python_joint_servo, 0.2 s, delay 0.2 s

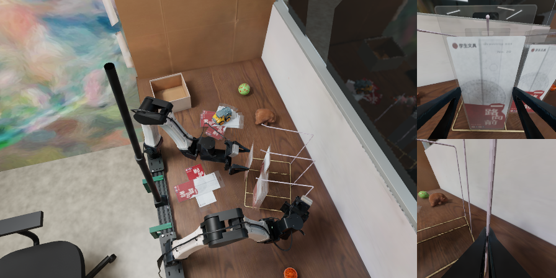R joints -4 126 72 42 -41 -7, 568 -175 149, 78 61 -16, 62 -79 -1, 3. L joints -36 94 33 58 -13 -1, 387 23 206, 93 -37 -5, -37 -93 -1, 82. Camera 101 -458 1240, 13 51 -85, 97 -24 0
right.servo_j([-0.066, 2.206, 1.253, 0.735, -0.723, -0.122])
right.gripper.move(0.003)
left.servo_j([-0.635, 1.643, 0.572, 1.018, -0.232, -0.019])
left.gripper.move(0.082)

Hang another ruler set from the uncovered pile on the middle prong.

right.gripper.move(0.000)
left.servo_j([-0.633, 1.623, 0.578, 1.014, -0.236, -0.012])
left.gripper.move(0.071)
